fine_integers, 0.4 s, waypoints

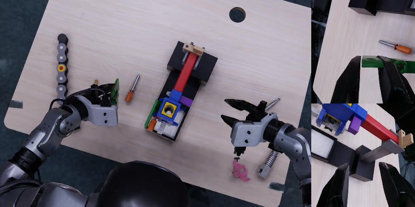R 287 -99 235, 22 82 -53, 83 13 54, 33. L 260 174 140, 69 -41 -59, -71 -25 -66, 18. Camera 112 11 1082, 16 5 -99, 32 -95 0
28716,-9873,23470,-13646,-21209,-13256,3295,26045,17415,13962,-19453,17916,-13126,1805

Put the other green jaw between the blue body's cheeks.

30931,-2151,25489,-14682,-15655,-14162,3278,26302,12837,20560,-13487,17522,-15526,0
